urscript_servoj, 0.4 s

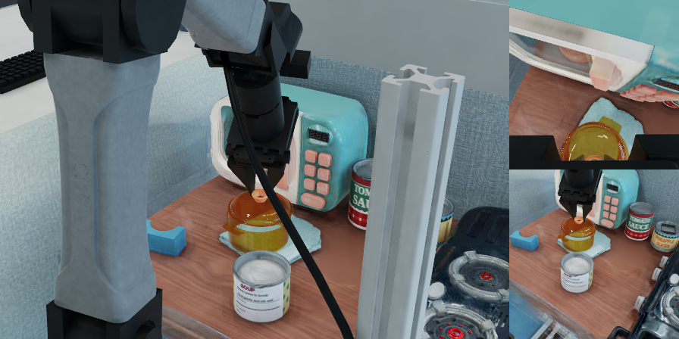R joints 13 100 65 -26 -5 -6, 370 98 83, 46 20 -87, 36 -93 -2, 20. Camera -224 -315 511, 71 51 -48, 58 -81 0
servoj([0.2324, 1.7464, 1.1345, -0.4457, -0.0861, -0.1100])
rq_move(185)

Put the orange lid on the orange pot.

servoj([0.2418, 1.7474, 1.1065, -0.4144, -0.0586, -0.0969])
rq_move(204)
